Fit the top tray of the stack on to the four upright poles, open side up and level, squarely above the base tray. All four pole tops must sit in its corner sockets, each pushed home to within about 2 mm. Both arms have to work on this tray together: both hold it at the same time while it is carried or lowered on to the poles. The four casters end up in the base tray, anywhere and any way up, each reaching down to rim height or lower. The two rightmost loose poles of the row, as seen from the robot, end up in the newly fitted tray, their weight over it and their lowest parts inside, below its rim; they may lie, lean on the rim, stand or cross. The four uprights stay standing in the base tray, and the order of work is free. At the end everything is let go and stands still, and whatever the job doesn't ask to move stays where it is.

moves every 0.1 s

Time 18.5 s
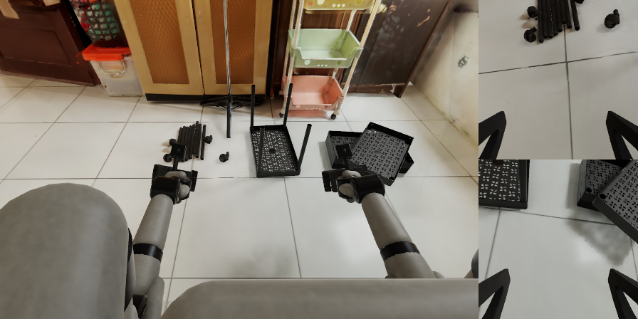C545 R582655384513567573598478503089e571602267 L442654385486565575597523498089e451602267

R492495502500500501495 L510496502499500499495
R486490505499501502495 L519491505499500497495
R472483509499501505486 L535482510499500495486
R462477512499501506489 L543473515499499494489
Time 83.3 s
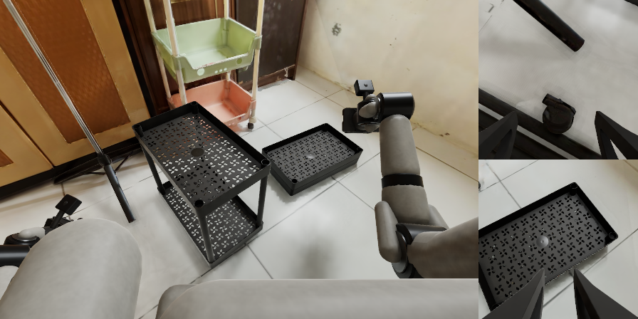C545 R586610402503571571600500496026e572587290 L390658335525580555591500459069e435593242

L501502499
L502502499
L502501500
L502502500
hold
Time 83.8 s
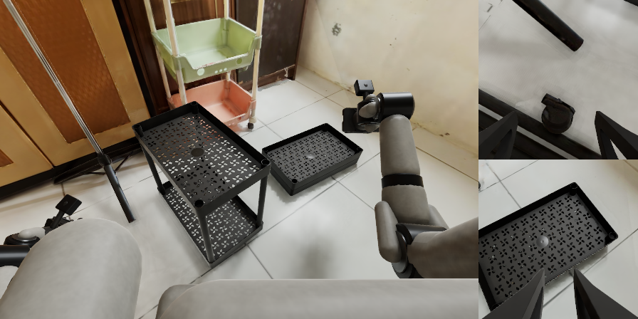C545 R586610402503571571600500496026e572587290 L390658335526579555591499458069e435593243

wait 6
L500512500
L501522499
L502530499500500499494
L502531501501499499494
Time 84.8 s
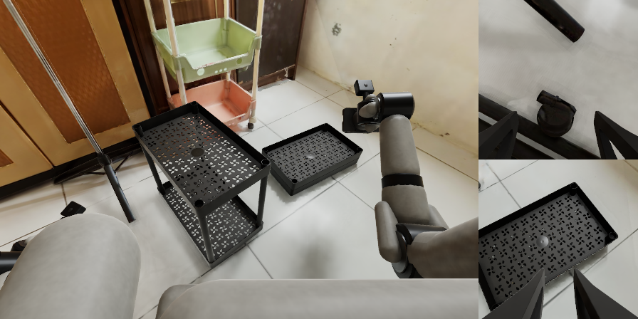C545 R586610402503571571600500496026e572587290 L390666334527579554591498458065e435593246

L500525502501499500495
L501519503
L500514504
L500513503
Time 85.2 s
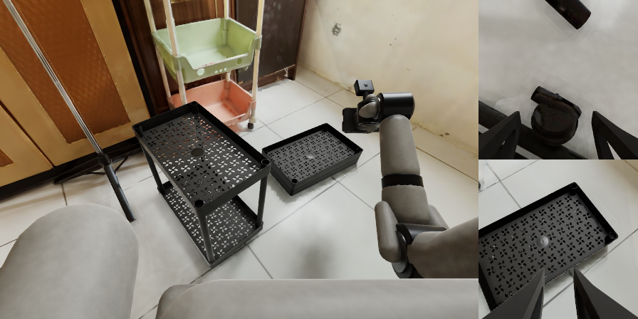C545 R586610402503571571600500496026e572587290 L390673334527579555591498458063e435592251

L500508503
L500504502
L500501502501500501460
L501502501501500501460
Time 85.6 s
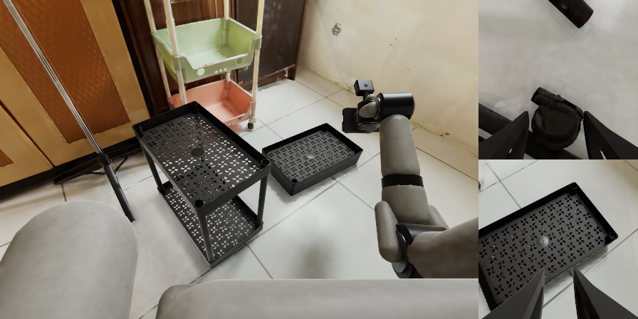C545 R586610402503571571600500496026e572587290 L390674335527579555591499458039e435592252

L501503501500499501460
L501503500500499500470
L502502500500500500470
L501502499500500500470
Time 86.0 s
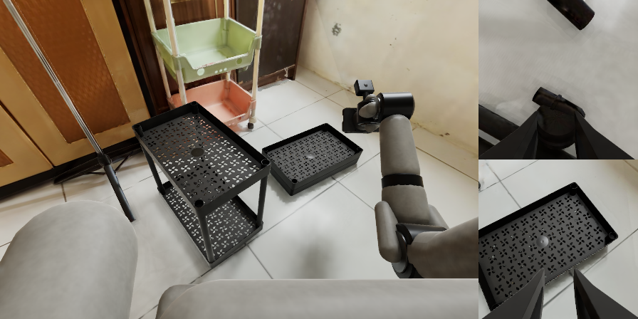C545 R586610402503571571600500496026e572587290 L390674335526579556591500458030e435592252

L500494499
L500486499
L498476499
L497471498
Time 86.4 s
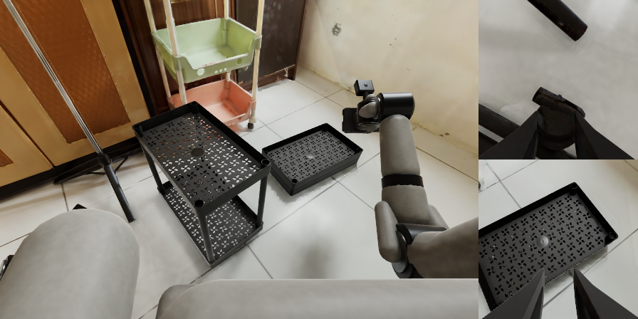C545 R586610402503571571600500496026e572587290 L391667336526579556591500458030e436593247

L498475498
L499483497
L500494497
L498499497
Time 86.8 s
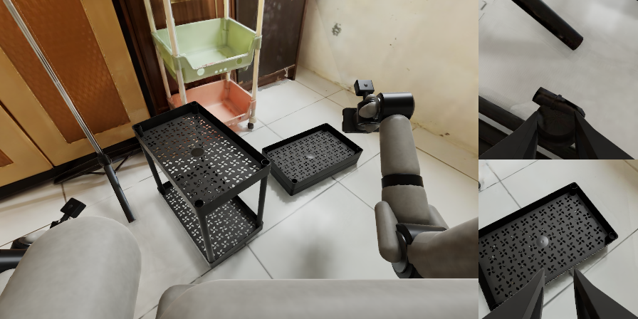C545 R586610402503571571600500496026e572587290 L391661336526579556591500458030e436593243

L498500498
L498499498
L498499498
L498499499
hold
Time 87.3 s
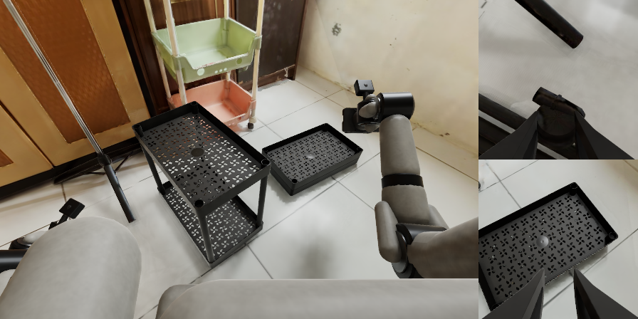C545 R586610402503571571600500496026e572587290 L390661335526579556591500458030e436593243

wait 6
L513501501501505499490
L525501502502510497490
L545502502504517496490
L559503502505522495490
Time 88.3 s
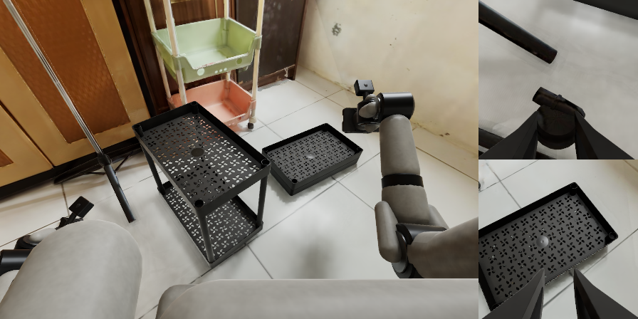C545 R586610402503571571600500496026e572587290 L402659336538575554583498444030e436594241

L569504502505525494490
L569503501505525493490
L569502503506524494490
L567501504506523494490
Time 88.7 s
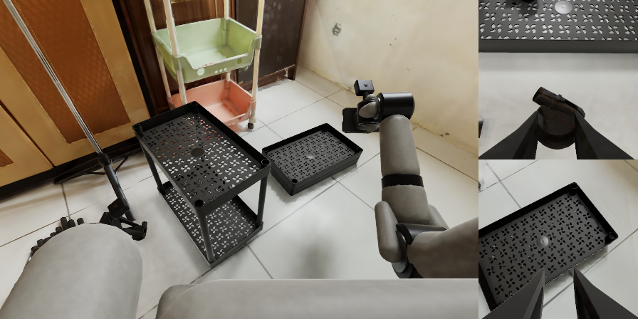C545 R586610402503571571600500496026e572587290 L429660337561567541558497419030e438595240

L564501508505519495490
L561501513504515497490
L557499519504510498490
L555499522504506499490
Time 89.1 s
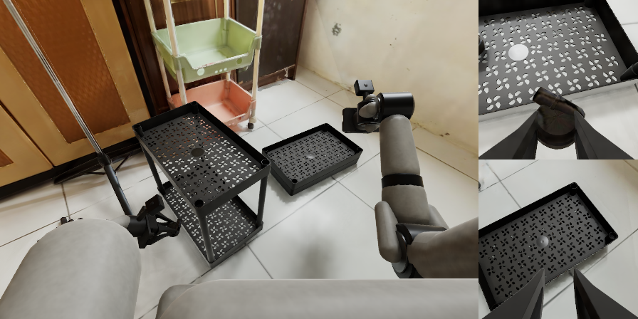C545 R586610402503571571600500496026e572587290 L454660341572563531541498409030e440597244

L551501524503502500490e508506513
L550502524e509505515
L543503523
L540503522
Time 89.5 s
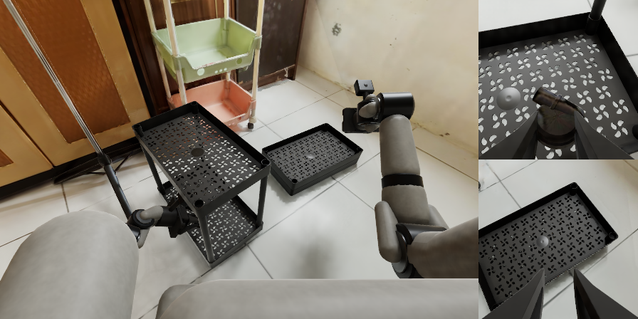C545 R586610402503571571600500496026e572587290 L473661349572562531540499408030e444599249

L534509519
L528516516
L522521511
L521519510
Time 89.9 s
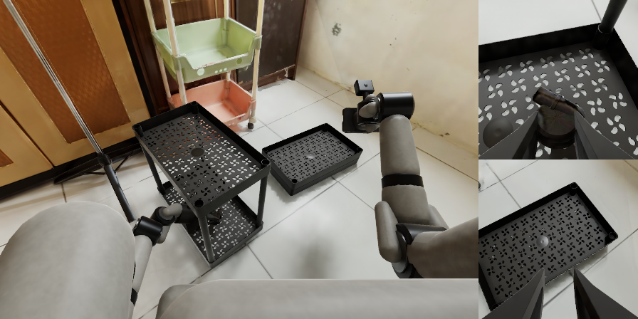C545 R586610402503571571600500496026e572587290 L483667354572563531541498409030e450600255

L519516511
L518514510
L512507507
L507502504
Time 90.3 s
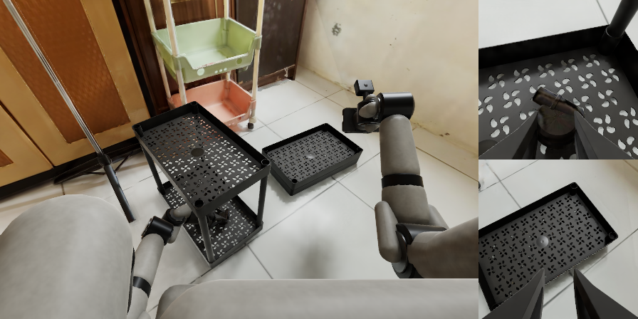C545 R586610402503571571600500496026e572587290 L487671356572562531541498409030e453600259

L503501503501501500529
L502502502501501500529
L503502501500501500525
L503502500500500500506
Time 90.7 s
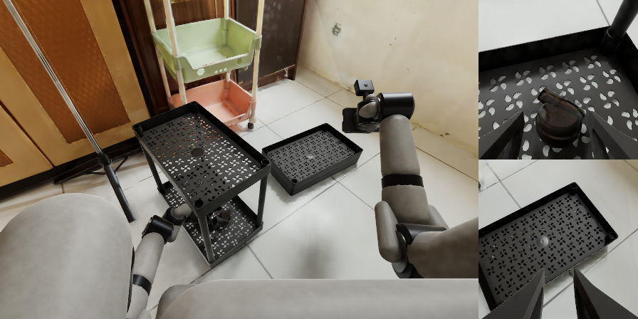C545 R586610402503571571600500496026e572587290 L488671357572562531540499408057e453600260

L501502500
L500502500
L500502499
hold
L500502499
hold
hold
L499502500
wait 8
L493492496
L485483493
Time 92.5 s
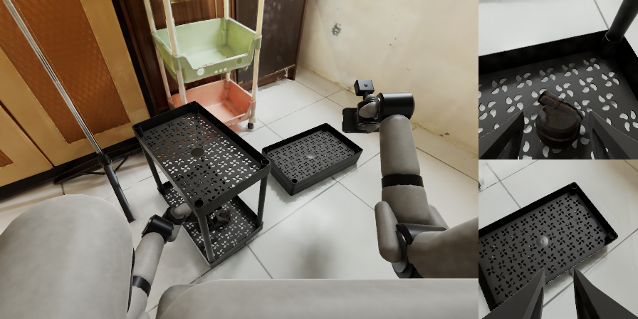C545 R586610402503571571600500496026e572587290 L487668357572562531540500408057e452600258

L474477488
L467477484
L464485480
L463493479
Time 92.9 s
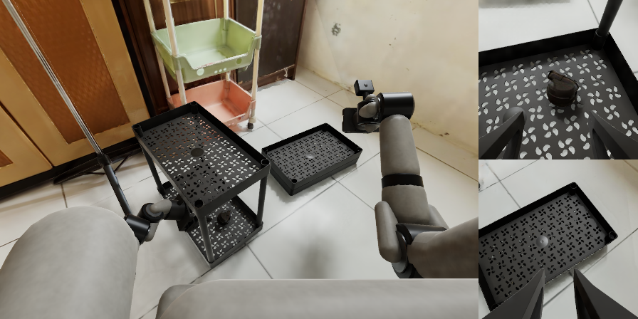C545 R586610402503571571600500496026e572587290 L474659352572562532541500409057e445599250

L455500475
L450502473
L444503470499499500500
L442505466498497501500
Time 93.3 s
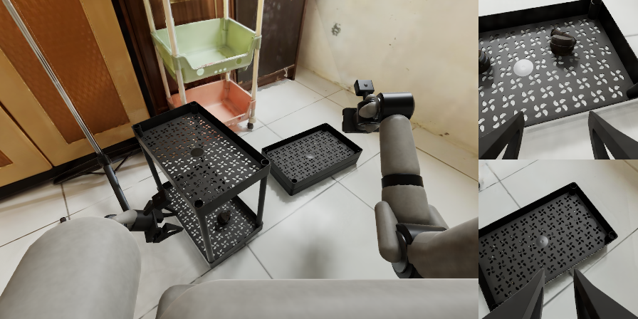C545 R586610402503571571600500496026e572587290 L452658342571562534543500410057e439596243

L444506461498494501500
L446505460497492501500
L449505456496489501506e492492466
L450505455496487502506e496493464
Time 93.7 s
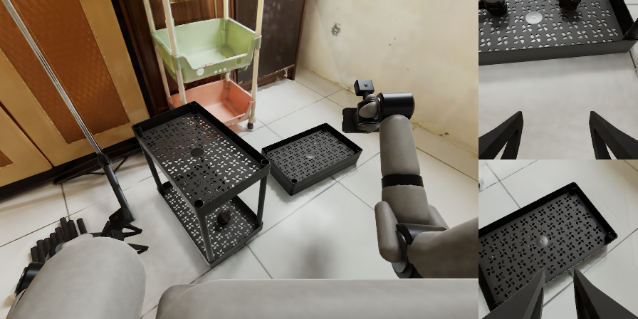C545 R586610402503571571600500496026e572587290 L429658327564565541555498417060e436593231

L449505453496485503507
L451503456496484502500
L451503456496484502505
L451503456496483502500
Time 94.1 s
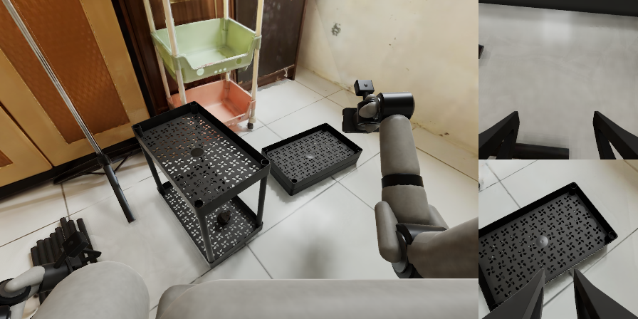C545 R586610402503571571600500496026e572587290 L408657310551569551572498430066e437591220

L449504454496481502505
L449505453495480501500e517507488
L449504454495478502500e518510493
L450503455496478502500
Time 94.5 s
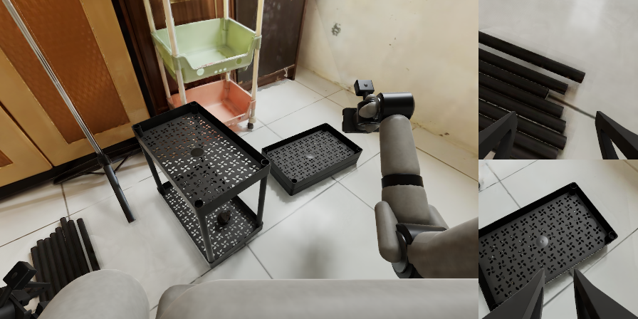C545 R586610402503571571600500497026e572587290 L387657292532574559589497454069e442592215

L454501460496479503500
L454502460495478503500
L467502471497483502500e510510507
L477503478497488501500e510512511
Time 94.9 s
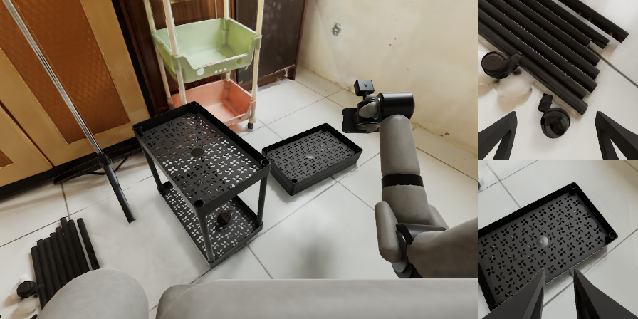C545 R586610402503571571600500496026e572587290 L371657279514579560597500477069e445592214

L492503493500494499500
hold
hold
hold
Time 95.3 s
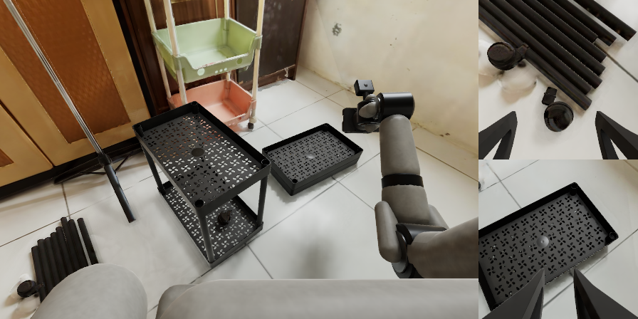C545 R586610402503571571600500496026e572587290 L369657277512579560598499482069e446594216

hold
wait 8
L501512500
L502523501
L503531502499500501493
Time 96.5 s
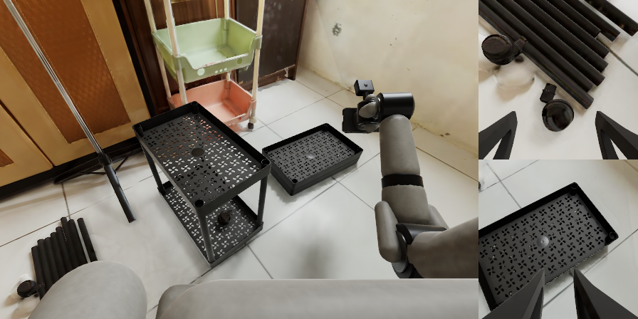C545 R586610402503571571600500496026e572587290 L369663277512579560599498483068e445594218

L502531503499501501493
L500525503500501501494e497506517
L499520503e497505516
L499514506
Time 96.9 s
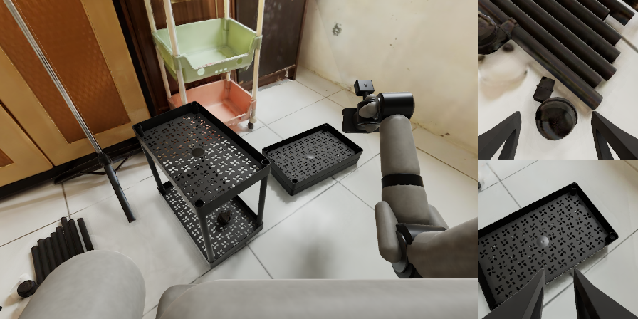C545 R586610402503571571600500496026e572587290 L370672277512579560598498483062e444596224

L500514503
L499509502
L498503503
L499501503500501502460
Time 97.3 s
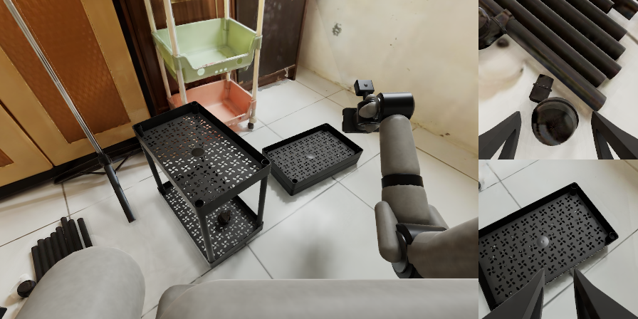C545 R586610402503571571600500496026e572587290 L370675277512579560599498483055e443596226

L499501503500501502460
L500502502500501501460
L501502501500500500470
L500501501500500500470
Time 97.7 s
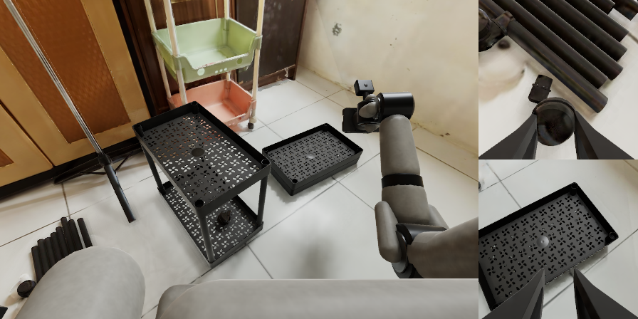C545 R586610402503571571600500496026e572587290 L370675277511579560598499483030e443595226

L500502500500500500470
L500493500
L500485500
L500475499
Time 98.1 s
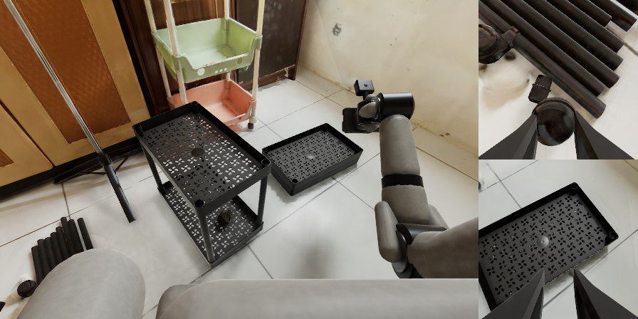C545 R586610402503571571600500496026e572587290 L369669279511579561598501481030e444596224

L501473495
L502479495
L502485495
L502494496e507505500
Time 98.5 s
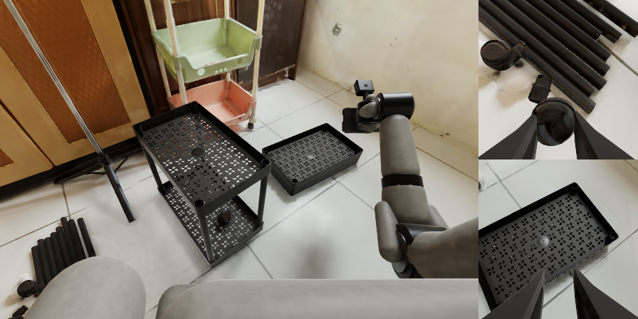C545 R586610402503571571600500496026e572587290 L369661278511579560598500481030e447596220

L501499496e505505503
L501502499
hold
hold
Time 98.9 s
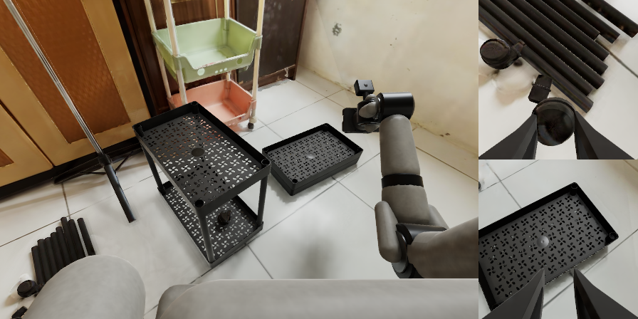C545 R586610402503571571600500496026e572587290 L370661278511579560598500482030e448596220

hold
hold
hold
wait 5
L508501508
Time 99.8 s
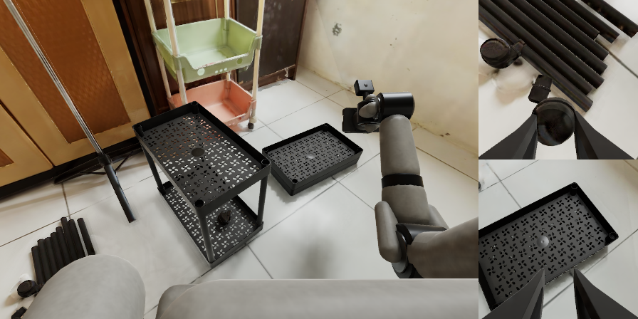C545 R586610402503571571600500497026e572587290 L370661278511579560598499482030e449597221

L517501517500502500490
L530500532501504500490
L539502540501505500490
L545503545502505500490
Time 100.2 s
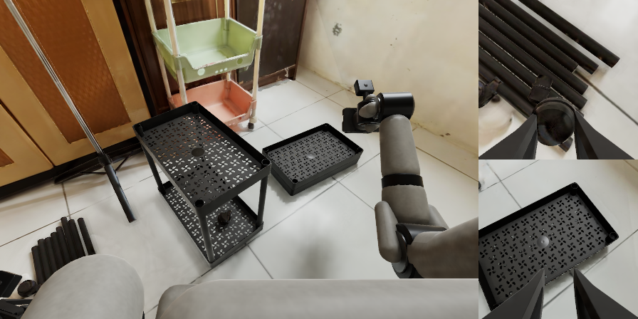C545 R586610402503571571600500496026e572587290 L382660291515578561597500476030e454599221

L545503545502505499490e522513509
L545502546502505499490e520512512
L546500549502504499490
L546497552503505500490
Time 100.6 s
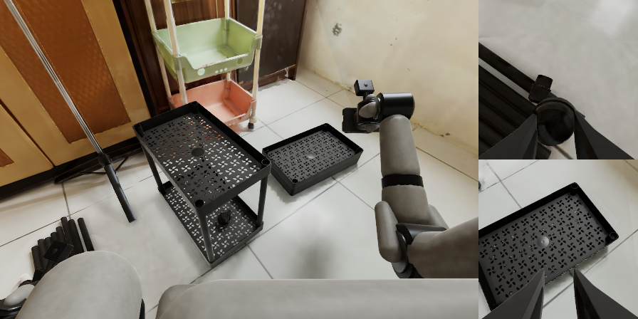C545 R586610402503571571600500496026e572587290 L398661307520577560595498470030e461603225

L544498550503505500490
L544498549502505500490
L544497549502505500490
L543496550503505501490
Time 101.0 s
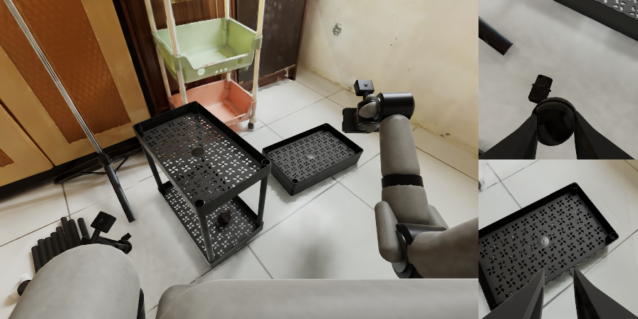C545 R586610402503571571600500496026e572587290 L419661329526576560592498462030e464605231

L542497549503504501490
L540497548503504500490
L536497547503503500490
L531498548
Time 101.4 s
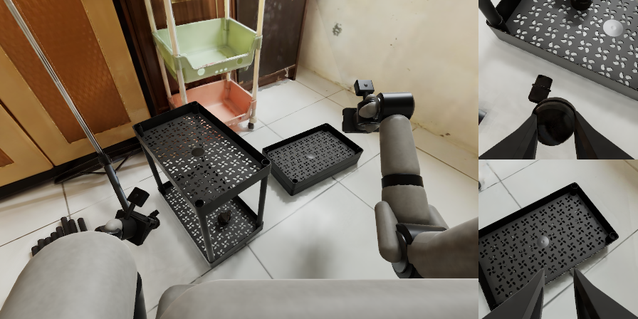C545 R586610402503571571600500496026e572587290 L435660348529574561590500457030e465606241

L530502547501501500490e495500533
L526501548e494497536
L522500548
L518504543
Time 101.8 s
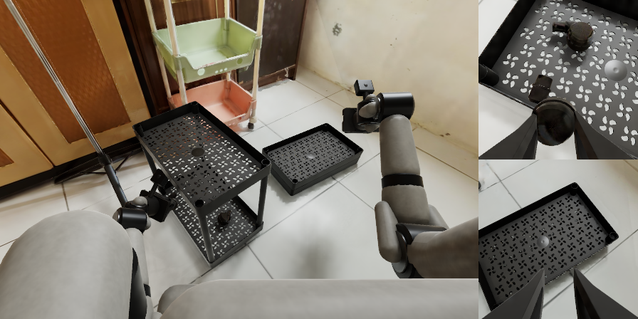C545 R586610402503571571600500496026e572587290 L445661366530574561590500456030e464605255

L519508538
L513517526
L509521518
L506522511
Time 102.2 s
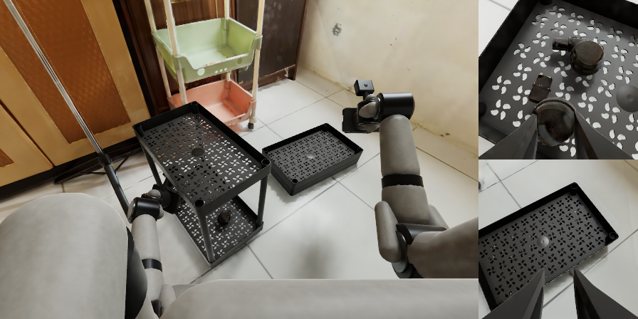C545 R586610402503571571600500496026e572587290 L449669374530574560590500456030e465602265

L505520508
L503509506
L501500505
L500499503501500500529
